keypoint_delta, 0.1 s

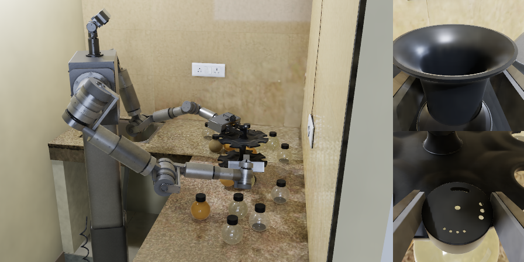R 227 819 1755, 12 45 88, 99 -2 -12, 41. L 220 684 1867, 73 16 -66, -67 0 -74, 38. Camera 933, 0 34 94, 100 0 0

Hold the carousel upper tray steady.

R489501500512499502503499499 L500500500503500503497500497
